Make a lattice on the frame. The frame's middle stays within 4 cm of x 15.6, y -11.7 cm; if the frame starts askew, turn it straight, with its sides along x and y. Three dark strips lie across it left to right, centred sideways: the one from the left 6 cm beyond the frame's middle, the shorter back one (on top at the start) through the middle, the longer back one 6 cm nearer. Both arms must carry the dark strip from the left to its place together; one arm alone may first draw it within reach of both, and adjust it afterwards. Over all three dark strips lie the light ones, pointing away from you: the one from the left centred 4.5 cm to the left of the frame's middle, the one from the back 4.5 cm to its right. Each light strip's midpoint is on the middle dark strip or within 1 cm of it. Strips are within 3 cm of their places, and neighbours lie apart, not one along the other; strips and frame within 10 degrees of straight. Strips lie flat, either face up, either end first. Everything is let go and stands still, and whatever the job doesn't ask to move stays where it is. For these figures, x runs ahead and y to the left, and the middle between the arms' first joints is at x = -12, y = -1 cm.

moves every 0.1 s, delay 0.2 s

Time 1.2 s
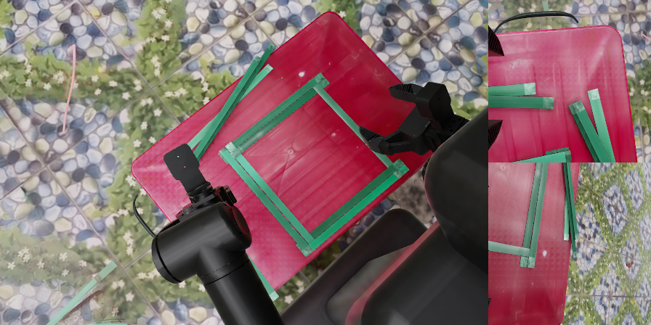C577 R561779344435559549562503578094e655694269 L482794302489597519586500551057e517715224

L496507517490502495488
L498504512493501497488
L499504509496501498488
L500505507497501498489e485490512
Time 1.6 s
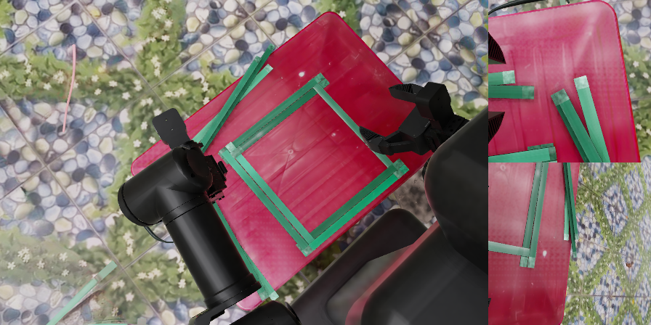C577 R561779344435559549562503578094e655694269 L481797309497600506587500549043e506710241

L500504507498500499493e484491510
L496504504497500500500
L497504504
L499502506499500499500
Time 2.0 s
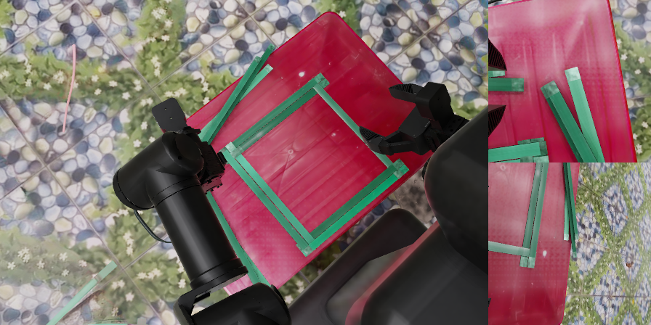C577 R561779344435559549562503578094e655694269 L481799312499600502588500548033e501706247

L500503506498500499500
L500502505e487491508
L501500503e489494502
L494502496
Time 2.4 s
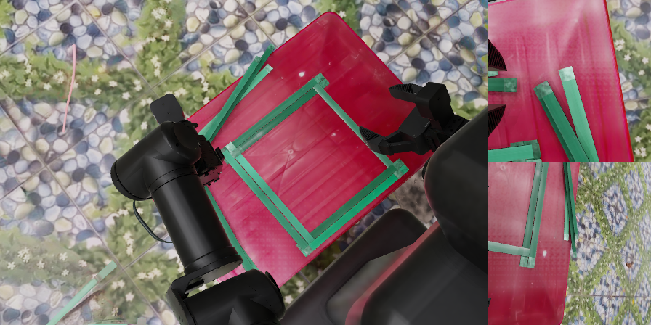C577 R561779344435559549562503578094e655694269 L482799315501600501587499549033e499704250

L499501499
hold
hold
hold
